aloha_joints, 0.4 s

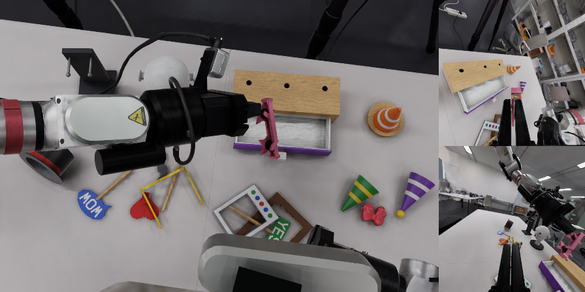R joints -37 -53 98 -77 147 71 72, 155 -82 185, 22 97 10, 95 -24 21, 0. L joints -65 53 -81 -98 -47 3 -73, 377 -11 217, 36 -80 -48, -30 -59 75, 4. Camera 129 11 934, 24 3 -97, 13 -99 0
[-1.130, 0.917, -1.418, -1.702, -0.812, 0.059, -1.273, 0.04, -0.644, -0.919, 1.706, -1.340, 2.573, 1.241, 1.259, 0.00]

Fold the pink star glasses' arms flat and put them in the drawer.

[-1.113, 0.765, -1.533, -1.745, -0.456, 0.589, -1.413, 0.00, -0.639, -0.979, 1.717, -1.315, 2.589, 1.317, 1.288, 0.00]
